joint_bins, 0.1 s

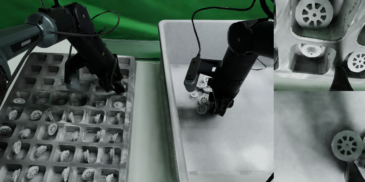R joints 19 121 -91 1 60 -51, 411 -159 27, 5 2 -100, 94 -34 4, 19. L joints -17 132 -108 -23 59 -106, 469 86 42, 11 -39 -91, 98 19 3, 37. Camera 29 33 509, 66 1 -75, 2 -100 1

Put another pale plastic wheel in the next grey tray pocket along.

126 123 130 132 128 128 12 128 125 129 127 128 129 139
